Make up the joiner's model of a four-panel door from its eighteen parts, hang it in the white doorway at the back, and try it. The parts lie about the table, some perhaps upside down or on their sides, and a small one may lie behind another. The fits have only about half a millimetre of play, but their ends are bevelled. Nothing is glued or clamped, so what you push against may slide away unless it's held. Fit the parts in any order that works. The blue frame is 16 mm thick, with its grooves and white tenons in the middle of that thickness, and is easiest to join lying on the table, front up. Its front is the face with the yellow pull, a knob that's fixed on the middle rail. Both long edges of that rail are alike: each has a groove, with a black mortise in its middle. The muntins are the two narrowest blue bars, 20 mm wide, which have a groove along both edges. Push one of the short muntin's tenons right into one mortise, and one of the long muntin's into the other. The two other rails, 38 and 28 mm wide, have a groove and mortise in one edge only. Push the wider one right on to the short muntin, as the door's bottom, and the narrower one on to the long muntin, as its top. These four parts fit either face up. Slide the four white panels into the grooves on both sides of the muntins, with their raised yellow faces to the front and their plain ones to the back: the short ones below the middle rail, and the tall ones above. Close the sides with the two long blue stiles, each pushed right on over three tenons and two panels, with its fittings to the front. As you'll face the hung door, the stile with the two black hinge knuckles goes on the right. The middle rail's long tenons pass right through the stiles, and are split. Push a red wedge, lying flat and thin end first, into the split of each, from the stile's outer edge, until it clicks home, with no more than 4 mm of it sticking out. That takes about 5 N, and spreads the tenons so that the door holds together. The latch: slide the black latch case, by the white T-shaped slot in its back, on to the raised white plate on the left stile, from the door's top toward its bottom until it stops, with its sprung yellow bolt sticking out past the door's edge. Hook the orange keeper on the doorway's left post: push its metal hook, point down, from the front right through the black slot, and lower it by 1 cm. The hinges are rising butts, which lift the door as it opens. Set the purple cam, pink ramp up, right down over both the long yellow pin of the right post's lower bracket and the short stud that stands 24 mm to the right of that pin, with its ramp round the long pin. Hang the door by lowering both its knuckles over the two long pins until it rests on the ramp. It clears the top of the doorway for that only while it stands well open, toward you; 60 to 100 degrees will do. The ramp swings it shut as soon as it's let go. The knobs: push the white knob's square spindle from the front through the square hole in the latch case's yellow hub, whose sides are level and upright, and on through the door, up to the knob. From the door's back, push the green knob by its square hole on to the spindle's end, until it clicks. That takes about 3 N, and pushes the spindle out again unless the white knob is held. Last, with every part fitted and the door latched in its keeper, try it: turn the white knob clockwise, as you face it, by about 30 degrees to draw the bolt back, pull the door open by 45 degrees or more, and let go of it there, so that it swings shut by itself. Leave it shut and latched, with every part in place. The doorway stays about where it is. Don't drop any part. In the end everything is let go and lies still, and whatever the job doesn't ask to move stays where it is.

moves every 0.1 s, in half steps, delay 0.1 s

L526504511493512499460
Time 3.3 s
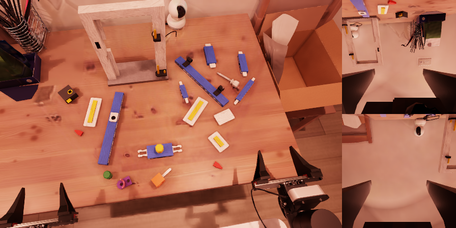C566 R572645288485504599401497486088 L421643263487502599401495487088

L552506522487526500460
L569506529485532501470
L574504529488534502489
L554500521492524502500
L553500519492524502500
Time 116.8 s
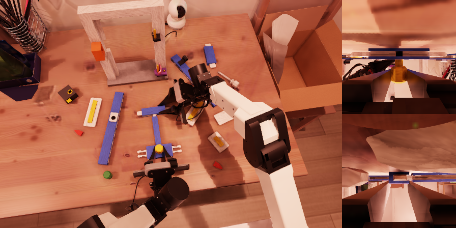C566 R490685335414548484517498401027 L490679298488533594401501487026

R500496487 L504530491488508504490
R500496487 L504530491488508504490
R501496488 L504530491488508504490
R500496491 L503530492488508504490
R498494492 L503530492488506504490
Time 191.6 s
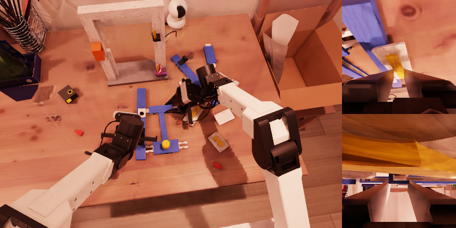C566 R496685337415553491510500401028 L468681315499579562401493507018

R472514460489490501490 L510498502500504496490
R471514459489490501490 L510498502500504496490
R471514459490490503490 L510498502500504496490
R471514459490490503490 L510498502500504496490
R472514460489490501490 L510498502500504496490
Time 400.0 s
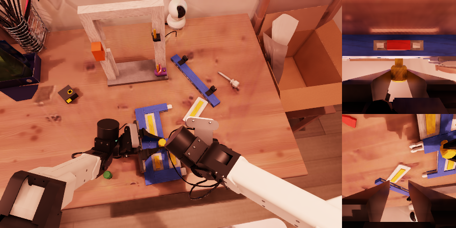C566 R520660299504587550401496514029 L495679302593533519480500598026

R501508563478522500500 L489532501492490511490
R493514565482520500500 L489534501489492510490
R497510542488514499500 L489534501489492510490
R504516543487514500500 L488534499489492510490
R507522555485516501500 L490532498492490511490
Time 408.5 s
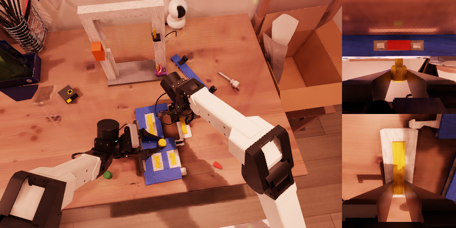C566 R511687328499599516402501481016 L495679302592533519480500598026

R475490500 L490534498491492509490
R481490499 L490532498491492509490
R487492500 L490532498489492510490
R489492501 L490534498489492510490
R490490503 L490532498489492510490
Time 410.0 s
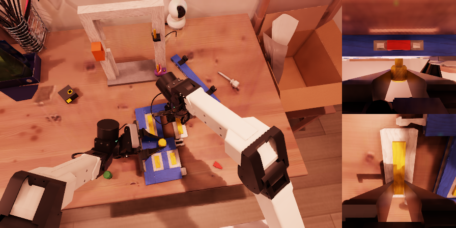C566 R508686327497599516402500481016 L495679302593533519480500598026

R496496502 L490532498489492510490
R494498501 L490534498489492510490
R493502499 L488534499491492509490
R494508497 L490532498491492509490
R493510495 L490532498492492511490
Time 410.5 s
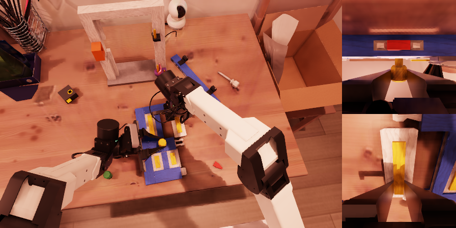C566 R506684328496598517402499481016 L495679302593533519480500598026

R494510497 L490532498491492509490
R493508495 L490534498489492510490
R491508496 L490532498489492510490
R488508495 L490532498489492510490
R489508497 L490532498491492509490
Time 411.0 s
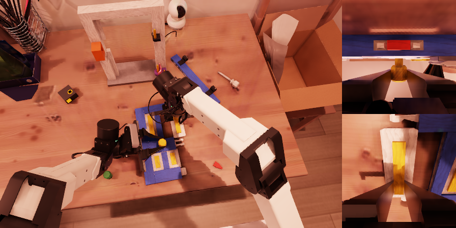C566 R506684328497598517402501481016 L495679302592533519480500598026

R491508496 L490534498491492509490
R489508497 L490532498491492509490
R489510497 L490532498489492510490
R491508496 L490532498491492509490
R489506497 L490534498491492509490
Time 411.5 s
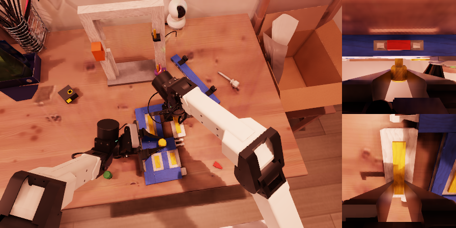C566 R506685328498599517402502481016 L495679302593533519480500598026

R492506497 L490532498491492509490
R492506497 L488532499489492510490
R492502497 L490532498489492510490
R492502497 L490534498489492510490
R500500500500500500490 L490532498491492509490
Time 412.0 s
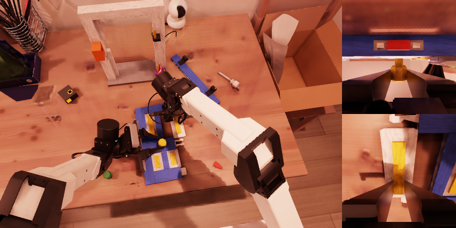C566 R506685328499599517402502481016 L495679302592533519480500598026

L490532498491492509490
L490532498492492511490
L490532498491492509490
R504500500 L490534498491492509490
R510500502 L490532498491492509490
R510500502 L490532498491492509490
R520500503 L490532498489492510490
R523500506501500493490 L490532498489492510490
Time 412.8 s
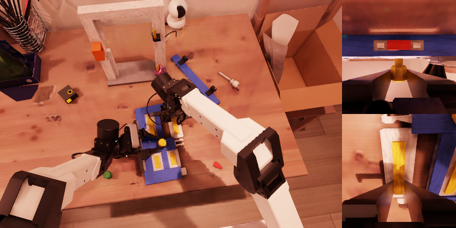C566 R504686327495598517402499481016 L495679302592533519480500598026

R523500506501500493490 L490532498491492509490
R523500506501500493490 L490532498491492509490
R525500505502500490490 L490532498491492509490
R525498505502500490490 L490532498491492509490
R525500505502500490490 L490532498491492509490
R524500503500500491490 L490532498489492510490
R522498504501500493490 L490532498489492510490
R517500502501500493490 L490532498491492509490
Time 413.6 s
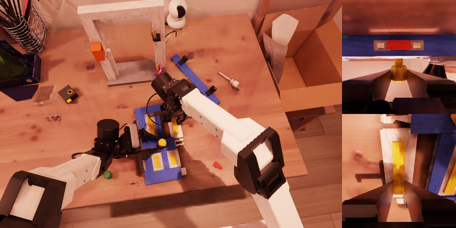C566 R504686327495598517402498481016 L495679302592533519480500598026

R512500501 L490534498491492509490
R507500501 L490532498491492509490
R505500502 L490532498489492510490
L490532498489492510490
R493498504 L490534498489492510490
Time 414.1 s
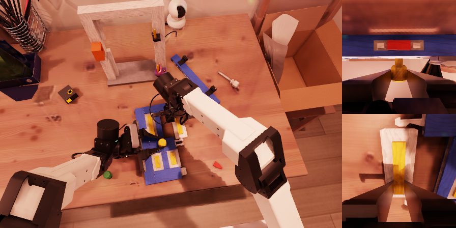C566 R508686328500599516402503481016 L495679302592533519480500598026

R489498501 L490534498491492509490
R491498500 L490532498491492509490
R493498499 L490532498491492509490
R496500500 L490532498489492510490
L490532498489492510490
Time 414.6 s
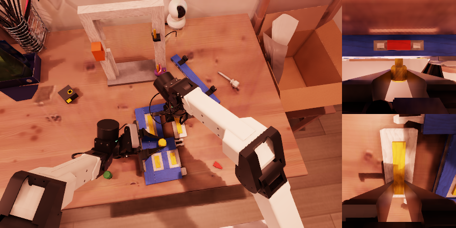C566 R507686328499599517402502481016 L495679302592533519480500598026

L490532498491492509490
L490534498491492509490
L490532498491492509490
R497500499 L490532498489492510490
R495500498 L490532498489492510490
R494500497 L490532498491492509490
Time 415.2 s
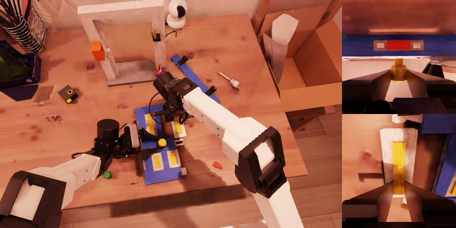C566 R506686328498599517402501481016 L495679302592533519480500598026

R494500497 L490532498491492509490
R494500497 L490532498491492509490
R494502497 L490532498489492510490
R494502497 L490532498489492510490
R496500497 L490534498489492510490
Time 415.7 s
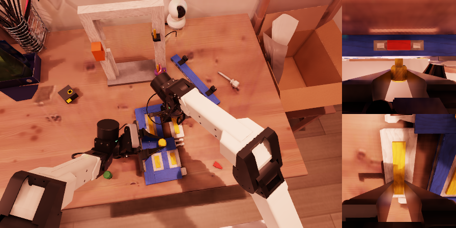C566 R504686328498598517402501480016 L495679302592533519480500598026

R498500496 L490532498491492509490
L490532498491492509490
L490532498491492509490
L490532498489492510490
L490532498489492510490
L490532498491492509490
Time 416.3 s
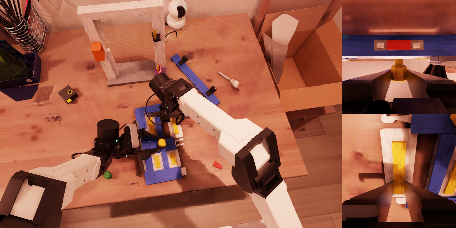C566 R504686327498599517402501481016 L495679302592533519480500598026

L490534498491492509490
L490532498491492509490
R496500500500500500509 L490532498489492510490
R490500498 L490532498489492510490
R489500497 L490534498489492510490
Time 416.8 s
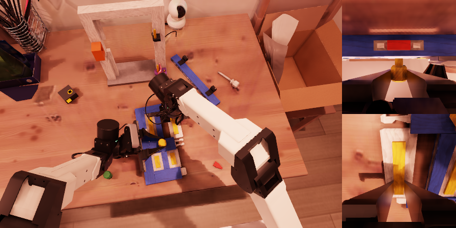C566 R503686327498599517402501481016 L495679302592533519480500598026

R488502495 L490532498491492509490
R489500497 L490532498491492509490
R492500497 L490532498491492509490
R489500497 L490532498489492510490
R487502498 L490532498489492510490
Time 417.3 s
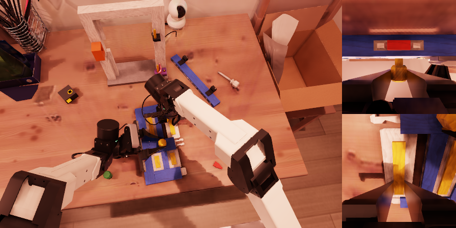C566 R501686327498599517402501481016 L495679302592533519480500598026

R489502497 L490534498489492510490
R491500496 L490532498491492509490
R489500497 L490532498491492509490
R492500497 L490532498491492509490
R489502497 L490532498489492510490
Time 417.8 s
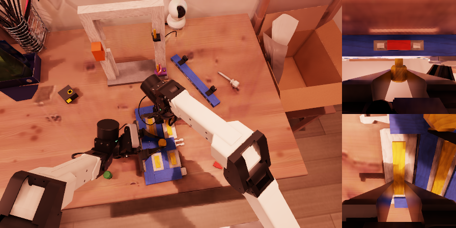C566 R498686326498599517402501481016 L495679302592533519480500598026

R487500498 L490532498489492510490
R489500497 L490534498491492509490
R496500497 L490532498491492509490
L490532498491492509490
L490532498489492510490
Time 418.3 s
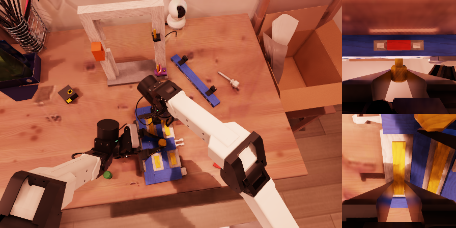C566 R496686326498599517402502481016 L495679302592533519480500598026

L490532498489492510490
L490534498489492510490
L490532498491492509490
L490532498491492509490
L490532498491492509490
R499500498500500500514 L490532498489492510490
R499500498500500500507 L490532498489492510490
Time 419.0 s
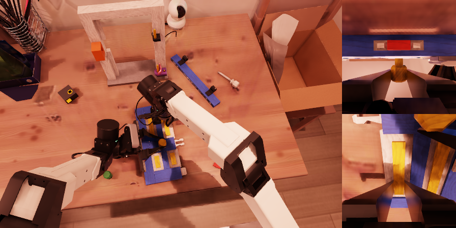C566 R496686326498599517402502481018 L495679302592533519480500598026

L490534498489492510490
L490534498491492509490
L490532498491492509490
L490532498491492509490
L490532498491492509490
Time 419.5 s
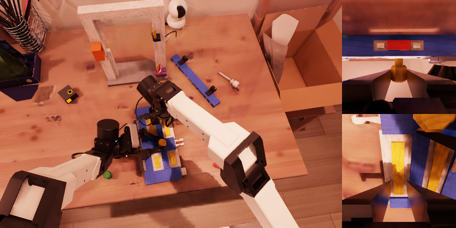C566 R496686326498599517402502481024 L495679302592533519480500598026

R501474497 L490532498489492510490
R503446496 L490532498489492510490
R514446527505492504500 L490534498489492510490
R526464554506486508500 L490532498492492511490
R527480560506484508500 L490532498491492509490
R534492568509484509500 L490534498491492509490
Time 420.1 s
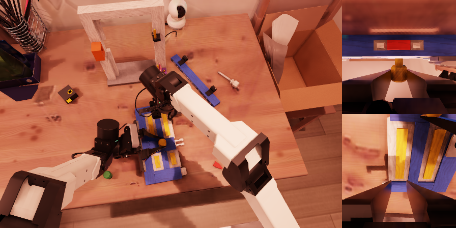C566 R498677330493598518403498476024 L495679302592533519480500598026

R534504565511482508500 L490532498491492509490
R531506572514478509500 L490532498489492510490
R524500555512484505500 L490532498489492510490
R526498554512484505525 L490532498489492510490
R531500558514482506525 L490532498491492509490
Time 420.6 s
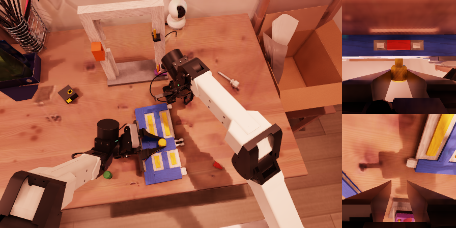C566 R506677344485596523407494465028 L495679302592533519480500598026

R540498572518480509515 L490534498491492509490
R534498557514486506500 L490532498491492509490
R532496553515486503500 L490532498489492510490
R535498554515482503500 L490532498489492510490
R541498560518482504500 L490534498491492509490
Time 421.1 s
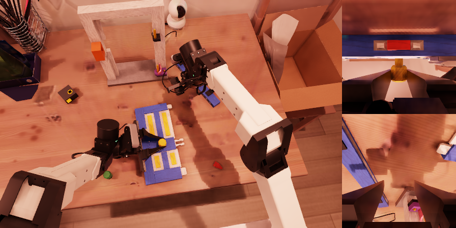C566 R513677356477593530412494453047 L495679302592533519480500598026

R530498543513488502500 L490534498491492509490
R524498537513490502500 L490532498491492509490
R519502531512488501500 L490532498489492510490
R522502534512490501500 L490532498489492510490
R523502531512492501500 L490532498489492510490
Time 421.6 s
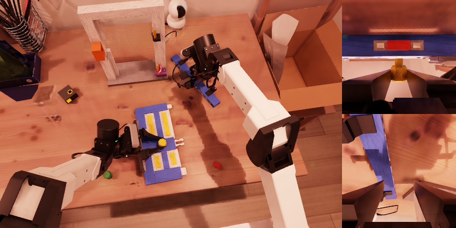C566 R520677364473589536416496445047 L495679302592533519480500598026

R518502525507494501500 L490534498491492509490
R510504519505496502500 L490534498491492509490
R502508512505496502500 L490532498491492509490
R502514512 L490532498491492509490
R506512515 L490532498489492510490
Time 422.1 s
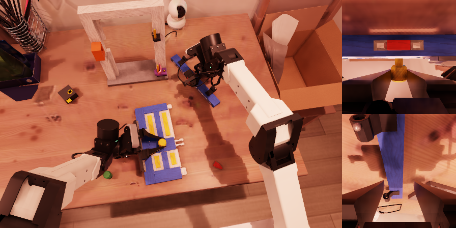C566 R523679368472588538418498443047 L495679302592533519480500598026

R504510516505498502500 L490532498489492510490
R505512513 L490534498489492510490
R503506510 L490532498491492509490
R502502508 L490532498491492509490
R501502506 L490532498491492509490
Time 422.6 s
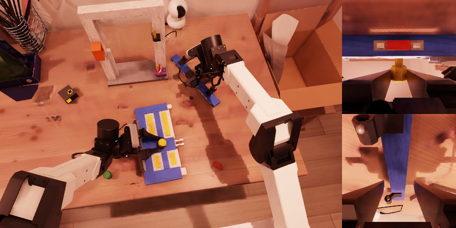C566 R524681369471587539418499442047 L495679302592533519480500598026

R501502506 L490532498489492510490
R501502506 L490532498489492510490
R501500506 L490534498489492510490
R500498504 L490532498491492509490
L490532498491492509490
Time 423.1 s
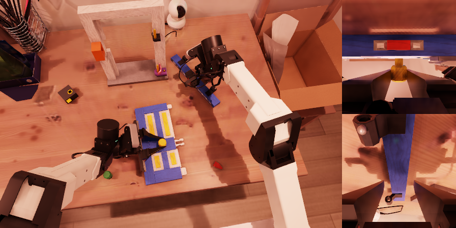C566 R524681370471587539419499442047 L495679302592533519480500598026

L490532498491492509490
L490532498489492510490
L490532498489492510490
R499510503 L490534498489492510490
R497518504 L490532498491492509490
R497522504 L490532498491492509490
